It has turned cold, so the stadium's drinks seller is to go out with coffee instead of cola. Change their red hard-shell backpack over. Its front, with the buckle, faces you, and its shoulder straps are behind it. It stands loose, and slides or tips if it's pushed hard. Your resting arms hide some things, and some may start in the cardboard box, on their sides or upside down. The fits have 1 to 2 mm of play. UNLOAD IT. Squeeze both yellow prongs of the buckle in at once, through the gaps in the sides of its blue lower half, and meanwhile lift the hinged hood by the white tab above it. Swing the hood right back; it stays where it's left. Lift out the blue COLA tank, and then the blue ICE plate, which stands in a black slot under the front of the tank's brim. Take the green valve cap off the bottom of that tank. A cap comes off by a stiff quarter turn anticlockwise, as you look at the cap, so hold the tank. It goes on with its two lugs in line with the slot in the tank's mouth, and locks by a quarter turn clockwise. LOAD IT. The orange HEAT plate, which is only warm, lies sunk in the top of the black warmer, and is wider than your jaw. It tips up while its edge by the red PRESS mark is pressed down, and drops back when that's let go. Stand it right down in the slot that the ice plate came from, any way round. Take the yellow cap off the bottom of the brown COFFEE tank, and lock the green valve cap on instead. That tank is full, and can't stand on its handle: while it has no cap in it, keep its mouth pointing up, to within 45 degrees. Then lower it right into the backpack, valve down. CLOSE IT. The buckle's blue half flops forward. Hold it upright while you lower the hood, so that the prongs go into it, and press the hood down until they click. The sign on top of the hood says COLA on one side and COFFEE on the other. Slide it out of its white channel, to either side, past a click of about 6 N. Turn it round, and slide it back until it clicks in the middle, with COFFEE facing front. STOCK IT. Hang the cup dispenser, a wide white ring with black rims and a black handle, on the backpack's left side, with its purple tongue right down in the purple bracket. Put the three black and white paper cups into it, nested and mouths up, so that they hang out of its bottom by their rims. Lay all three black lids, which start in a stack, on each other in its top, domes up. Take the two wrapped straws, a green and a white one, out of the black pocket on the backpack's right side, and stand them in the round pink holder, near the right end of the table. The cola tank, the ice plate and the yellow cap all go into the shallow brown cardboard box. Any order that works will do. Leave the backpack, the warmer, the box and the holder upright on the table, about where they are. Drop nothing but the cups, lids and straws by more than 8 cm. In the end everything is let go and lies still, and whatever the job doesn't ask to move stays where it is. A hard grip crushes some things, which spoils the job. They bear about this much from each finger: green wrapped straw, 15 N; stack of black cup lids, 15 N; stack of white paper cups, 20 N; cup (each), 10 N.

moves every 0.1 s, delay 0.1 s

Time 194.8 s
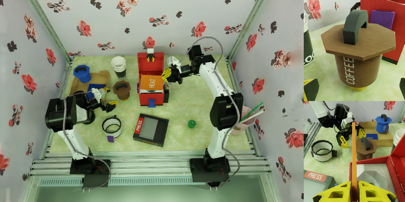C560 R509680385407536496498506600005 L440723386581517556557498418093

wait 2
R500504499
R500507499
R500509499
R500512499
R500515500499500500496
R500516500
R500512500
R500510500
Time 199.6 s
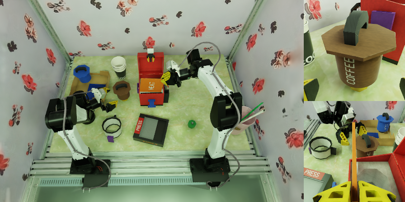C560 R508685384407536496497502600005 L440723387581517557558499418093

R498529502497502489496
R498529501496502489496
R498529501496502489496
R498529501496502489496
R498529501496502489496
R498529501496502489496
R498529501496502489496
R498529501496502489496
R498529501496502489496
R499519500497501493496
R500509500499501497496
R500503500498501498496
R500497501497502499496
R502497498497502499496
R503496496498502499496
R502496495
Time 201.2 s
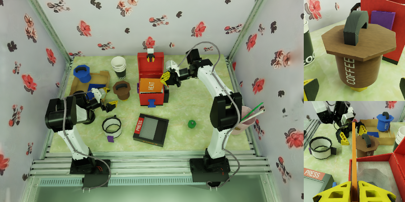C560 R508685384407536496497504600005 L440723387581517557558499418093

R501496495
R501496495
R501496495
R501496495
R501496495
R501496495
R501497496
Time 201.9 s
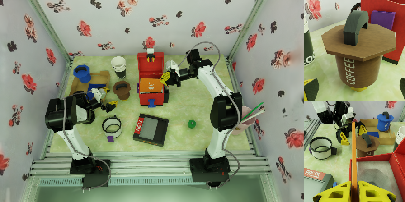C560 R508685384407536496498504600005 L440723387581517557558499418093

R501497497
R501498498
hold
hold
hold
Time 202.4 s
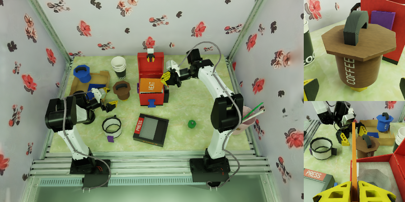C560 R508684384407536497498503600005 L440723387581517557558499418093

hold
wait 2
R500502500
R501504500499501500496
R501505500
R501504500
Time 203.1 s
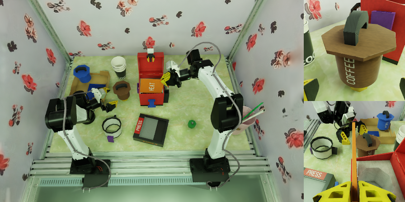C560 R508685383407537496498506600005 L440723387581517557558499418093

R502504501
R502505502
R503506503
R503507504
R503507504
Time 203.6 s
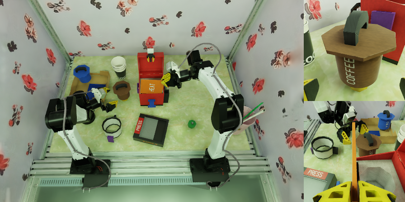C560 R508685382407537497498505600005 L440723387581517557558499418093

R503507504
R503507504
R503507504
R503507504
R502507504
R502507504
R501507503
R501507503
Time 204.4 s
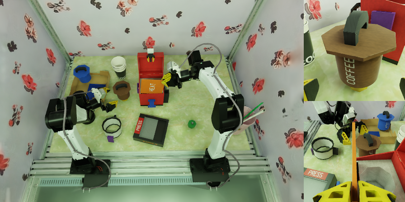C560 R509685382407536497499506600005 L440723387581517557558499418093

R501506503
R501506503
R501506503
R501506503
R501506503
R501506503
R500506503
R499505503
R498504503
R498504504
R498504505
R498504506
R498504506
R498504507
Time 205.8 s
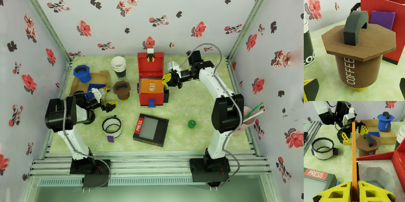C560 R509685383406535496498506600005 L440723387581517557558499418093

R497504507
R497504506
R498504505
R498504505
R498504505
R498504505
R498504505
R498504505
R497504505
R498500502
R498496499
R497496499
R497496499502500497496
R497496499502500497496
R497496499502500497496
R497496499502500498496
R497496499502500498496
R497496500502500498496
R499496500
